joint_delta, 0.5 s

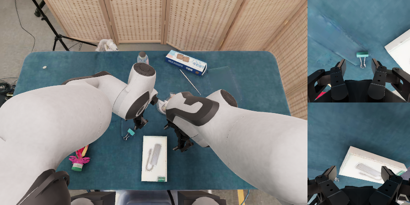R joints -1 -2 13 -161 52 140 -12, 301 -118 82, -19 47 -86, -93 -37 1, 85. L joints -41 15 12 -136 1 131 -33, 374 50 75, -25 22 -95, -69 -73 1, 50. Camera 151 -47 873, 37 0 -93, -1 -100 0

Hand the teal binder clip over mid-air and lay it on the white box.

R506497498499500501503499 L495468495470501509478501
